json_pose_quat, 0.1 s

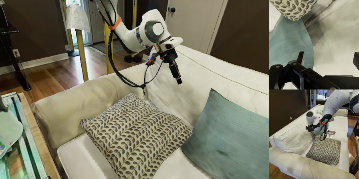R 716 -157 475, 23 -52 -83, 79 59 -15, 89. Camera 115 -486 848, 56 61 -56, 76 -65 5
{"arm": {"position": [0.716, -0.157, 0.475], "rotation": [0.222, 0.406, 0.865, -0.194], "gripper": 0.089}}

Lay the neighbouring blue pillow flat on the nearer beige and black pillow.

{"arm": {"position": [0.729, -0.205, 0.505], "rotation": [0.277, 0.538, 0.766, -0.218]}}
